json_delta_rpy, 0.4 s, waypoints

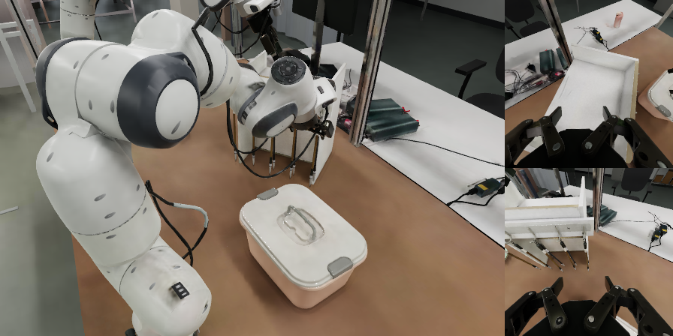R 536 -235 319, 50 38 -78, 60 -80 0, 88. L 631 96 416, 41 -28 -87, -56 -83 0, 87. Camera -12 -938 878, 36 70 -62, 89 -46 -1

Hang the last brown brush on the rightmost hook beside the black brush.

{"right": {"position": {"x": -0.9, "y": 1.6, "z": 0.9}, "rotation": {"roll": 0.1, "pitch": 0.1, "yaw": 0.0}}, "left": {"position": {"x": 2.3, "y": 0.0, "z": 0.0}, "rotation": {"roll": -0.1, "pitch": 0.0, "yaw": 0.1}}}
